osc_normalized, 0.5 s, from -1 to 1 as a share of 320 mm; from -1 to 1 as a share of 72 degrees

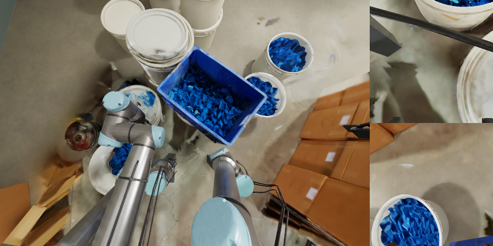R 316 -481 982, 12 -29 -95, -58 76 -31, 87. L 332 329 655, -11 2 -99, 58 81 -5, 81. Camera 248 74 1308, 13 1 -99, 2 -100 -1

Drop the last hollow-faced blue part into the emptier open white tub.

[0.000, 0.000, 0.000, 0.000, 0.000, 0.000, -0.99, 0.103, -0.425, 0.122, -0.003, 0.022, -0.017, -0.86]
